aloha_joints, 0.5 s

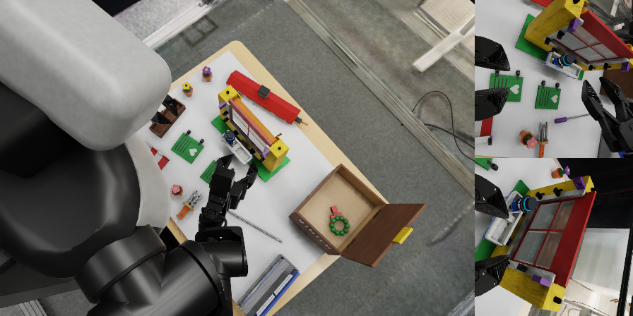R joints 16 -40 49 -114 -19 11 -25, 284 -48 139, 73 40 -55, 52 -85 6, 53. L joints 45 62 -7 -133 13 25 -22, 199 169 173, 24 -59 -77, -93 -37 0, 22. Camera 117 -236 1142, 15 19 -97, 78 -62 0
[0.785, 1.087, -0.121, -2.323, 0.227, 0.435, -0.389, 0.24, 0.274, -0.702, 0.860, -1.984, -0.329, 0.188, -0.433, 0.58]

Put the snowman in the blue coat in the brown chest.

[0.786, 1.088, -0.120, -2.323, 0.228, 0.435, -0.389, 0.23, 0.320, -0.547, 0.893, -1.785, -0.203, -0.029, -0.448, 0.58]
